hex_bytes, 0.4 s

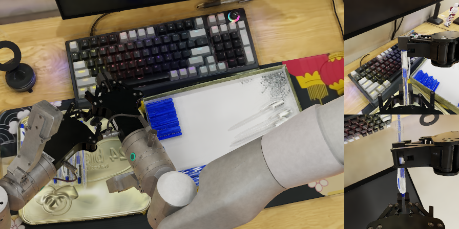R -114 865 366, -44 27 85, -87 -35 -34, 5. L -137 944 334, 55 35 76, 82 -6 -57, 8. Camera 1075, 0 94 33, 100 0 0

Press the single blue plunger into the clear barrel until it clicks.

8088007FD7E87FF7F7A6D7F37FE7FE800800800FFF
